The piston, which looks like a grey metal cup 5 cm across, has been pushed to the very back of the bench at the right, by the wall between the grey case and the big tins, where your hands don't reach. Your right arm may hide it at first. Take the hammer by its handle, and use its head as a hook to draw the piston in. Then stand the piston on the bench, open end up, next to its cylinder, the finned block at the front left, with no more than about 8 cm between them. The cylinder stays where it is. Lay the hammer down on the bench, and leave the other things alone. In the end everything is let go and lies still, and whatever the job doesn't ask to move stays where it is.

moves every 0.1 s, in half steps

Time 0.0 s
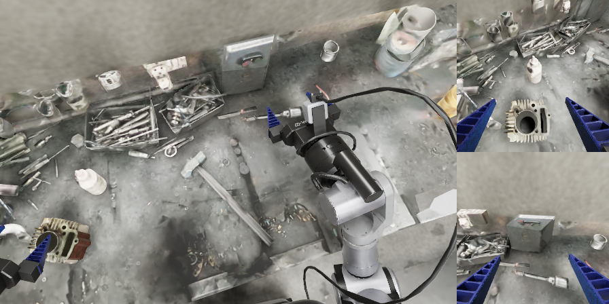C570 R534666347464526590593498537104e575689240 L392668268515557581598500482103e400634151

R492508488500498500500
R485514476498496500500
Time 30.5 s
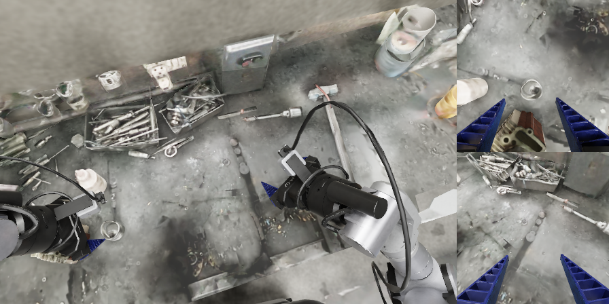C570 R526688308446567552569499572079e601676242 L421690273533593518549500413075e391603200

hold
hold
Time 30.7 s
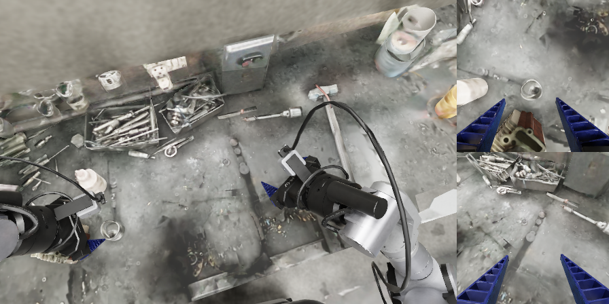C570 R526688308446567552569499572079e601676242 L421690273533593518549500413075e391603200

hold
hold
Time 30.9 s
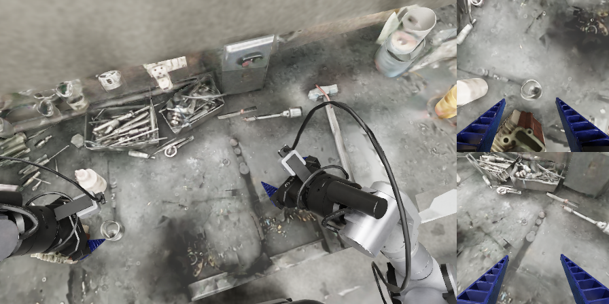C570 R526688308446567552569499572079e601676242 L421690273533593518549500413075e391603200

hold
hold
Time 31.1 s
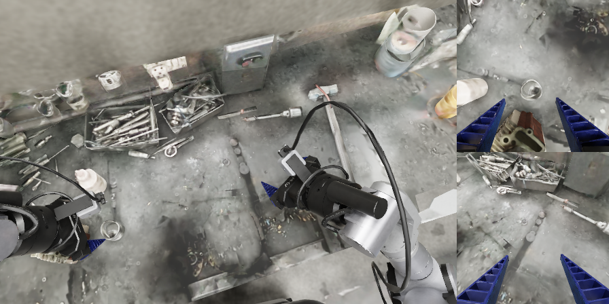C570 R526688308446567552569499572079e601676242 L421690273533593518549500413075e391603200

hold
hold
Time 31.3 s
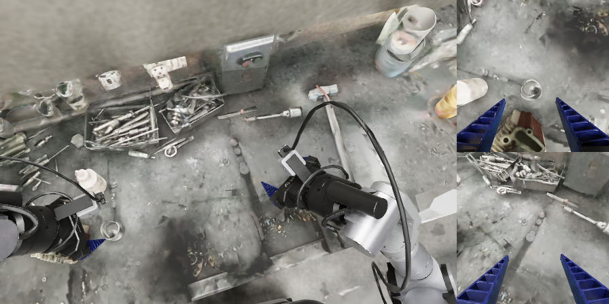C570 R526688308446567552569499572079e601676242 L421690273533593518549500413075e391603200

done
